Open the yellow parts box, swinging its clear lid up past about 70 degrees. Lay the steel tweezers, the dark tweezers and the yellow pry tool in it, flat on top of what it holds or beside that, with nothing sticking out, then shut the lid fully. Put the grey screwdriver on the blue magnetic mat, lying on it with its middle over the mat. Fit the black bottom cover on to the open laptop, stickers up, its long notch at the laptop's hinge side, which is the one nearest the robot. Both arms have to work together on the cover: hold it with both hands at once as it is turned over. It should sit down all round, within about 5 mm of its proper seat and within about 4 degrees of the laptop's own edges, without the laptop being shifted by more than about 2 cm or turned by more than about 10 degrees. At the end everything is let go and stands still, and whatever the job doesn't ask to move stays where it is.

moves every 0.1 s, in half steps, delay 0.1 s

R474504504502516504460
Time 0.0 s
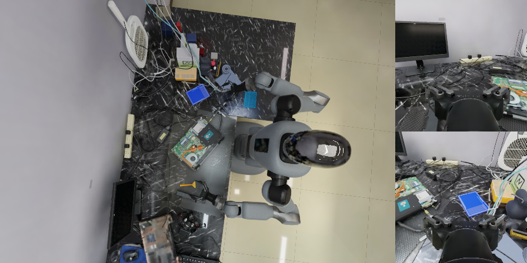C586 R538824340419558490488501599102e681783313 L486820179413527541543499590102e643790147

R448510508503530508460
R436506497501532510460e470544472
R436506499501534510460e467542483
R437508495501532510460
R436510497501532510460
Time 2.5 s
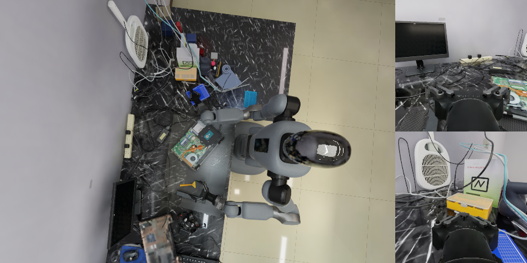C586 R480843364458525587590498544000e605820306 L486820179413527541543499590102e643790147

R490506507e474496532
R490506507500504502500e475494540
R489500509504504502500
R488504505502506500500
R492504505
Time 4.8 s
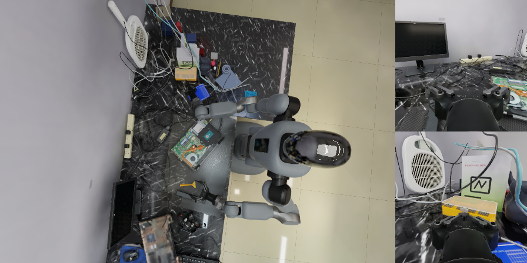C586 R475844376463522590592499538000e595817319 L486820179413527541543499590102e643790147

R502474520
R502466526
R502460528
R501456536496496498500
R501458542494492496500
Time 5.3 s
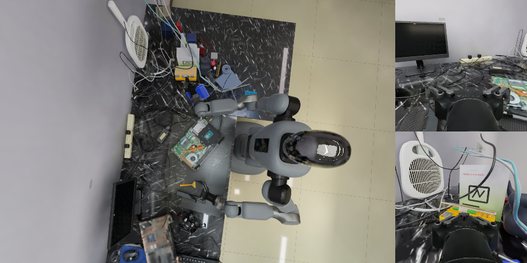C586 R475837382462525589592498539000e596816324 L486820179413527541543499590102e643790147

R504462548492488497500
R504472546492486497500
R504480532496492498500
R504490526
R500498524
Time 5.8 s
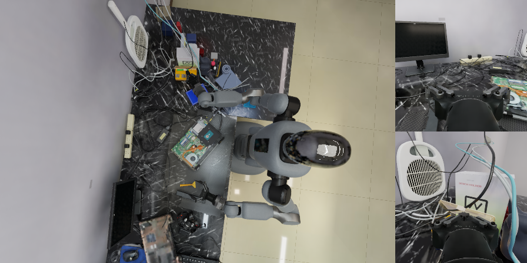C586 R475831391456530584588499547000e601814332 L486820179413527541543499590102e643790147

R502498530
R501500518500498498500
R501500514
R501500514
R503502516
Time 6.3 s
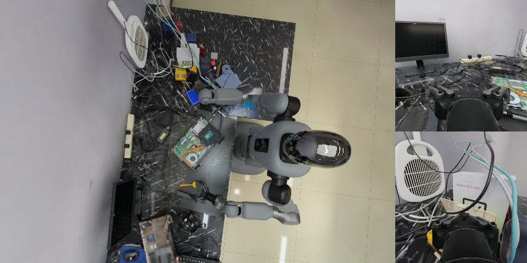C586 R475831395455531584588499548000e602813334 L486820179413527541543499590102e643790147

R503502516
R503502514
R501502514
R501502512
R501500508
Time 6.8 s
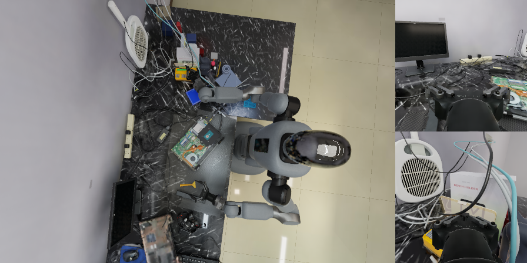C586 R475831398455531584588499548000e602813335 L486820179413527541543499590102e643790147

hold
hold
hold
R506498473500500500536
R512494447500500500536
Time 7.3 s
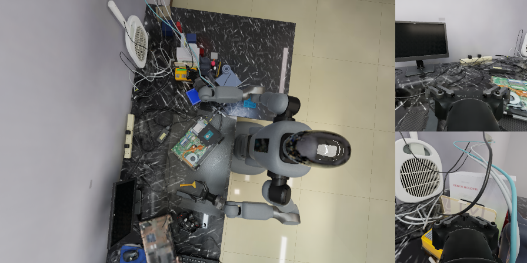C586 R475831399456531584588498547004e603813335 L486820179413527541543499590102e643790147

R514496429498496500528
R517496430498494498510
R521496436496488496500
R523496436494480494500
R530494442493474492500
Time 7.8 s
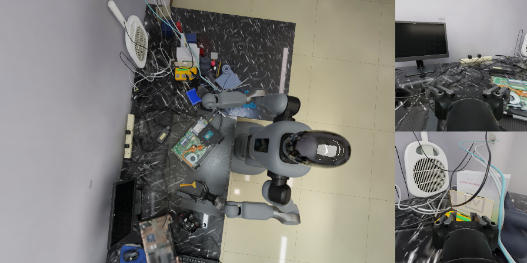C586 R480830382450534579584498554036e611814333 L486820179413527541543499590102e643790147

R534492443493470490500e578488522
R536490447493466490500e583476534
R538490449493464490500
R540490453493464490500
R540492451493466490500
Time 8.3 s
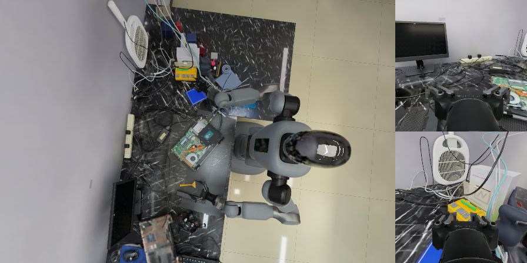C586 R488830367432545557563496578036e630806343 L486820179413527541543499590102e643790147

R542492453495466490500
R542496453497464490500e561412587
R543498459499464490500e556396596
R543500461501462490500
R545504460501464492500
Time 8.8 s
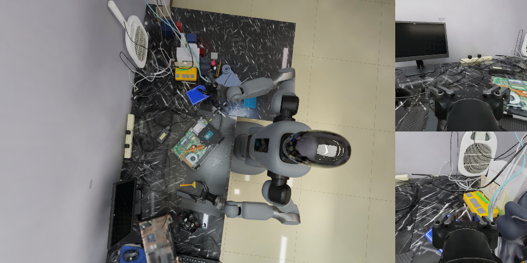C586 R498829354421553531534496594036e645786360 L486820179413527541543499590102e643790147

R545506462501464492500
R547510464501464492500e528388556
R548510468503464492500e522392546
R549516466505462492500
R550514468506464494500
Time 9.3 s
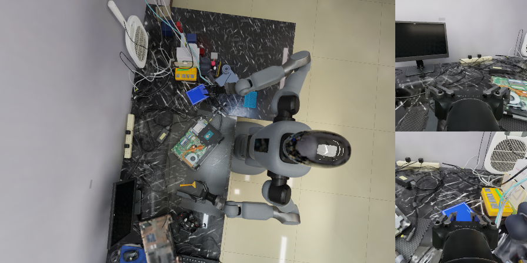C586 R509831343418558504500493600036e654762371 L486820179413527541543499590102e643790147

R552518472507464491500
R552520474508464493500
R550520476508464495500
R550522478506466494500
R548520478506466494500
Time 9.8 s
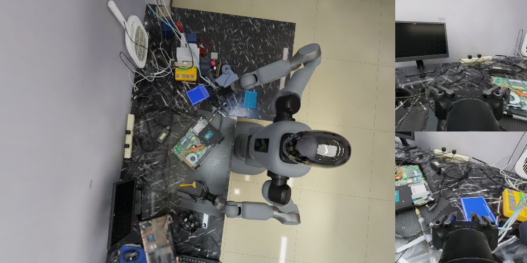C586 R522835334424562480466489593036e658748373 L486820179413527541543499590102e643790147

R548518478508464495500
R550518476508464495500
R550520476508464495500
R544518478506468496500
R537514483506474496500
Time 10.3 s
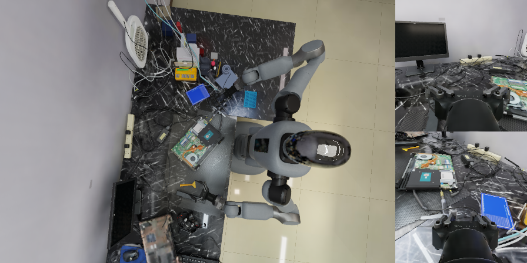C586 R534839328435566462439485578036e658742374 L486820179413527541543499590102e643790147

R529512486506478498500
R517506491502488498500
R515506493502490498500
R515506491502488498500
R515506491502488498500
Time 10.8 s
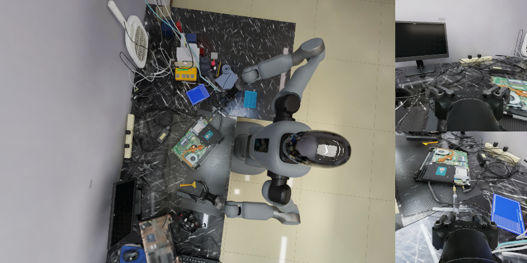C586 R540841324444569454427485566036e656740376 L486820179413527541543499590102e643790147

R511506493502490500500
R512506495502492500500
R514506495502492498500
R511504493500492498500
R510504493500492500500
